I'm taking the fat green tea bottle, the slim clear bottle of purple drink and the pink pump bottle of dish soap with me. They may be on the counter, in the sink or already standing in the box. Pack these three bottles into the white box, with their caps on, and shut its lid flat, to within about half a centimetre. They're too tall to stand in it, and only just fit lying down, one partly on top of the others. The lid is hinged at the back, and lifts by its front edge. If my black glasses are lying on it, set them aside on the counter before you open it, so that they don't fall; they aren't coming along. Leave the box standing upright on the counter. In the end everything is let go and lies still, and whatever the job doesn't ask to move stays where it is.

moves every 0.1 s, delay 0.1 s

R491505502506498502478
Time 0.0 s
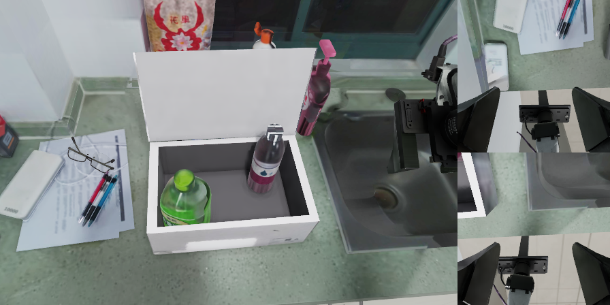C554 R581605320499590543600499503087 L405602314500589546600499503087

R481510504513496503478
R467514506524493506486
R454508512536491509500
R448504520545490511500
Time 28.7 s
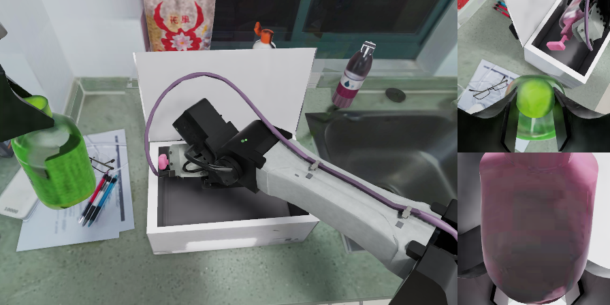C554 R514634342504579562490439579051 L435592329570549552562494422036

R505459508512505503490 L507478498509506497490
R504459508512505503490 L509474499511507496490
R504459508511505503490 L509473499511507496490
R504459508511505503490 L509473499511506496490
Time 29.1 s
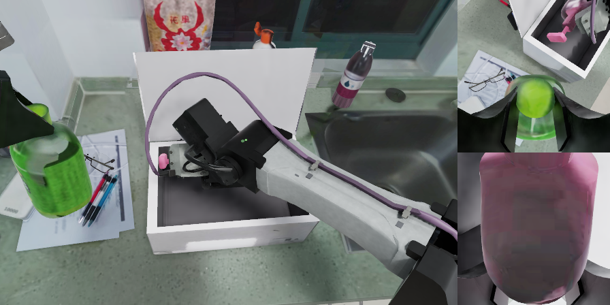C554 R514634342504578562490439578051 L434594329569552551563492423036

R504459508511505503490 L509473500511506495490
R504460508511505503490 L509472500512506495490
R504461508511505503490 L510472500512507495490
R504464507511504503490 L510471500512507495490
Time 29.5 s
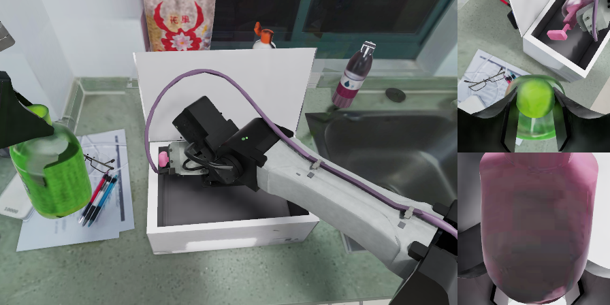C554 R514632343505578563491437578051 L434595329568552551563492423036

R504469506510504502490 L510470500512507495490
R504470505509503502490 L510470500512507495490
R504470505509503502490 L510470500512507495490
R503470505509503502490 L510470500512507495490
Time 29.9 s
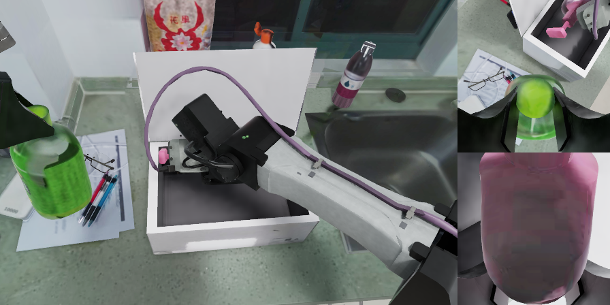C554 R514632343505577563491437577051 L434595329568552551563492423036

R504470505509503502490 L510470500512507495490
R504470505509503502490 L510470500512506495490
R503470505509503502490 L510472500511506495490
R503470505509503502490 L509476499510506495490
R503470505509503503490 L508479499509505496490
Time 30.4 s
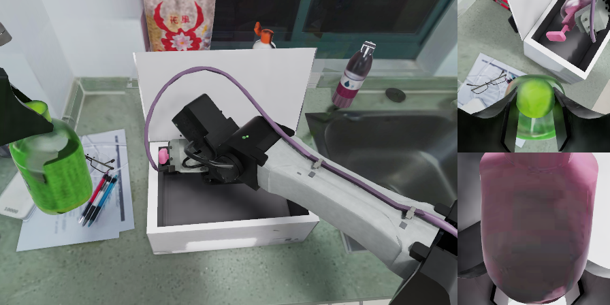C554 R514632343505577563491437577051 L435593329569551551562494422036

R503470505509503503490 L508480499508505496490
R503470505509503502490 L507480499508505496490
R503470505509503503490 L507480499508505496490
R503470505509503503490 L508480499508505496490
R503470505509503502490 L508481499508505496490
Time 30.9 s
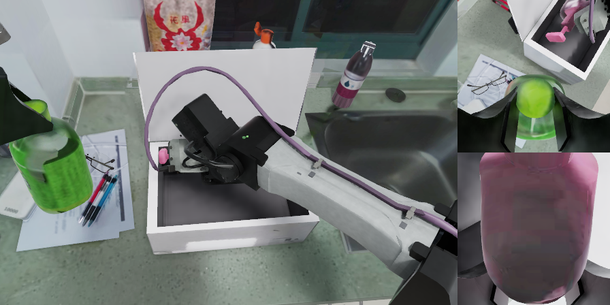C554 R514632343505577563491437577051 L435592329569550552562494422036

R503470505509503503490 L508482499508505496490
R503470505509503503490 L508482499508505496490
R503470505509503502490 L508482499508505496490
R503470505509503503490 L508482499508505496490
R503470505509503503490 L508482499508505496490
R503470505509503503490 L507483499507504496490
R503470505509503502490 L505485499506503497490
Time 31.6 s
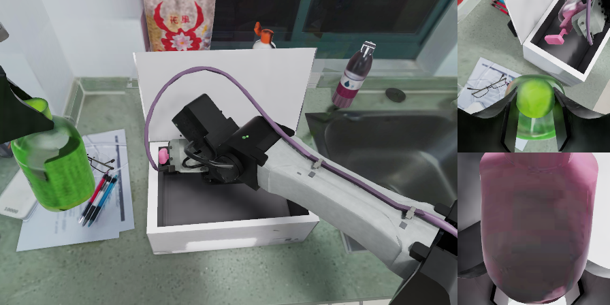C554 R514632343505577563491437577051 L436591329572547551560495420036

R503470505509503503490 L503488498505502499490
R503471505508503503490 L502489497504501499490
R502472504508502503490 L502491497503501500490
R502472504508502503490 L502491497503501500490
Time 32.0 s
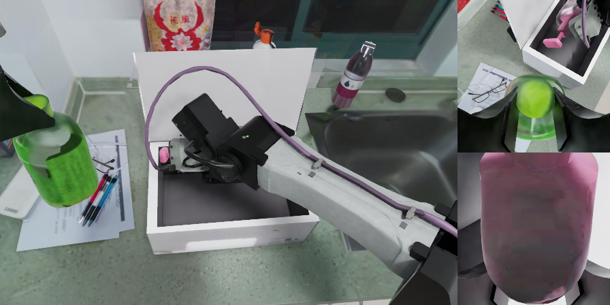C554 R515631343506576564492436577051 L436590329573546551559495420036

R502473504508502503490 L502491497503501500490
R502473504507502503490 L502492497503501499490
R502473504507502503490 L502493497
R501473504507502503490 L502494497
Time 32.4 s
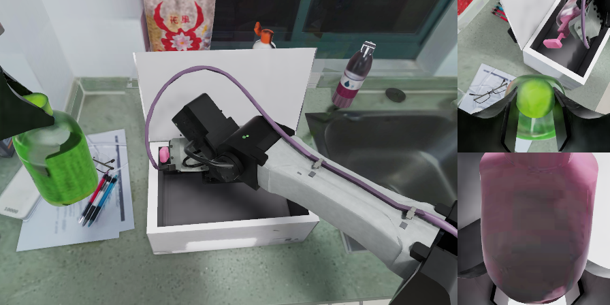C554 R515631343506576564492436576051 L436589329573545551559496419036

R502473503507502503490 L501494497
R502474503507502503490 L501494498
R502475503507502503490 L501494498
R502475503507502503490 L501494498
R502475503507502503490 L501494498
R502475503507502503490 L501494498
R502475503507502503490 L501495498
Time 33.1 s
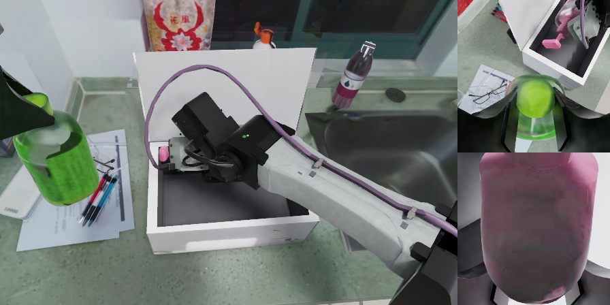C554 R515630344506576565492436576051 L436589329573545551559496419036

R500500500500500500490 L500500500500500500490
R500500500500500500490 L500500500
R500503499
R500502499
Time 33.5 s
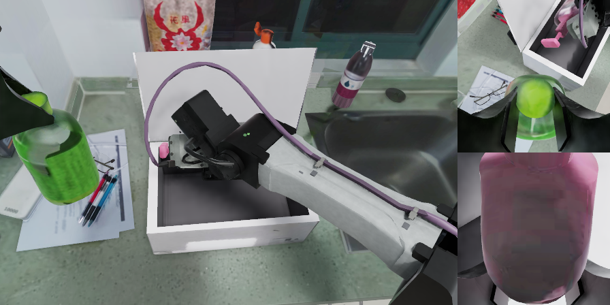C554 R515629344507575566492434575051 L437588329573544552559497419036

R500502499
R500503499
R500503499 L500502500
R500502499 L500502500
R500502499 L500503500
R500502499 L500503500
R500517499500500500490 L500503500
R500531499501500501490 L500503500
R500548499502500501490 L500503500
R499555500503500502490 L500503500
R497551504506501505490 L500503500
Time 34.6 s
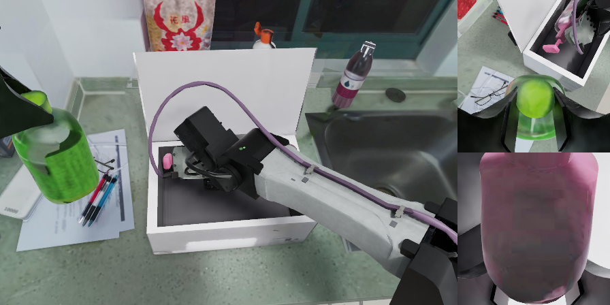C554 R516639343509576565491436576051 L437588329573544552559497419036

R495546509508501506490 L500503500
R496544513507501506490 L500503500
R498546515506500505490 L500503500
R502550517504500503490 L500503500
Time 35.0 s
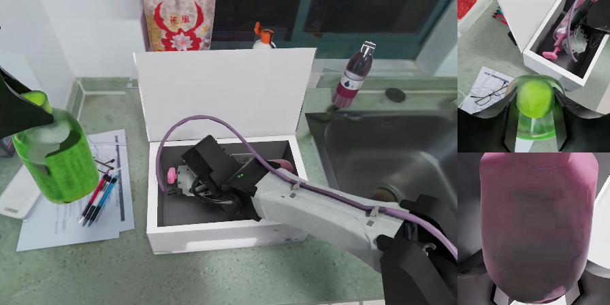C554 R516653343505573568494432573051 L437588329573544552559497419036

R506556517 L500503500
R509554517 L500503500
R509550515 L500503500
R504536511 L500503500
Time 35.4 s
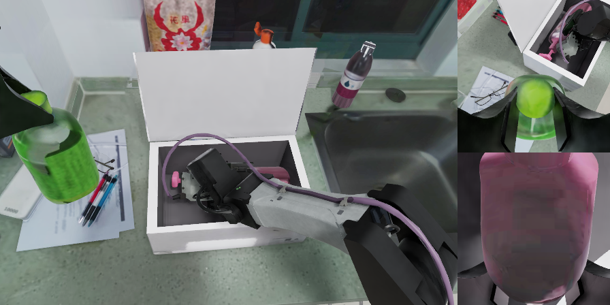C554 R518664346507572569496431572051 L437588329573544552559497419036

R501525507 L500502500
R499512504500497501490 L500502500
R501504502 L500503500
R502506501498497499490 L500503500
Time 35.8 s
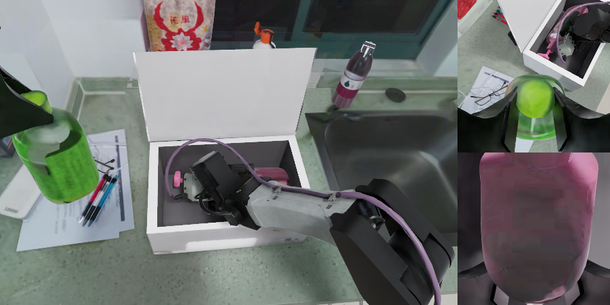C554 R518667348506571570497430571051 L437588329573544552559497419036

R502506501498497499490 L500503500
R502506501498497499490 L500503500
R502506501498497499490 L500502500
R502506500498497499490 L500502500
R502506500 L500502500
R502506500 L500502500
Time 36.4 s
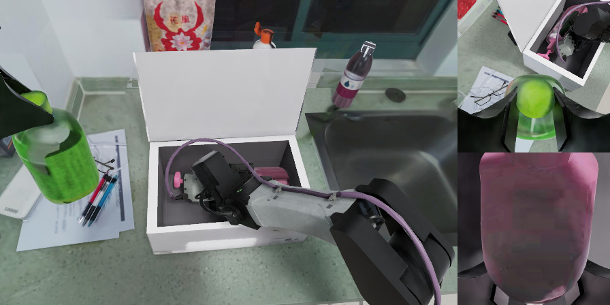C554 R519667349506571570495430571051 L437588329573544552559497419036

R501506499 L500502501
R501506499 L500502501
R502506499 L500502501
R502506499 L499502501
R502506499 L499502501
R502506499 L500502501
R502506499499500501537 L500502501
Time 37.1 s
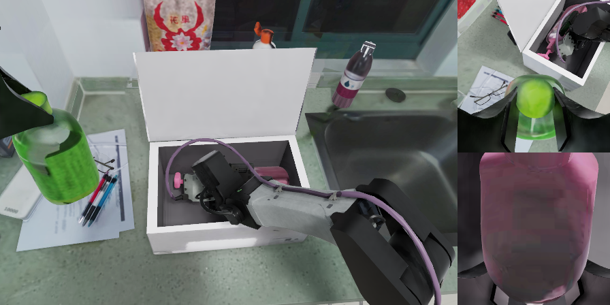C554 R519667349505571570494430572051 L437588329573544551559497419036

R502505499499500501537 L499502501
R501505499499500500532 L500502501
R502506497 L499502501
R502506497 L500502501
